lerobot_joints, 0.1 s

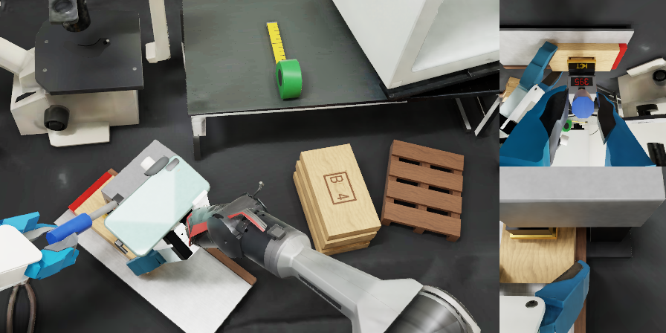R joints 40 109 -76 11 29 122, 386 56 42, 40 38 -83, 69 -73 0, 97. L joints 19 75 -65 -38 66 29, 358 183 171, 48 -48 -73, 71 70 1, 25. Camera 3 5 918, 50 -12 -85, -15 -99 6
{"right_j1.pos": 40.0, "right_j2.pos": 108.7, "right_j3.pos": -75.9, "right_j4.pos": 10.6, "right_j5.pos": 28.7, "right_j6.pos": 122.3, "right_grip.pos": 76, "left_j1.pos": 19.2, "left_j2.pos": 75.0, "left_j3.pos": -64.6, "left_j4.pos": -37.8, "left_j5.pos": 66.2, "left_j6.pos": 29.1, "left_grip.pos": 20}

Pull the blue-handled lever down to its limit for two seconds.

{"right_j1.pos": 39.9, "right_j2.pos": 100.8, "right_j3.pos": -65.1, "right_j4.pos": 12.1, "right_j5.pos": 24.6, "right_j6.pos": 121.0, "right_grip.pos": 59, "left_j1.pos": 17.4, "left_j2.pos": 75.1, "left_j3.pos": -68.1, "left_j4.pos": -40.9, "left_j5.pos": 65.5, "left_j6.pos": 26.2, "left_grip.pos": 33}
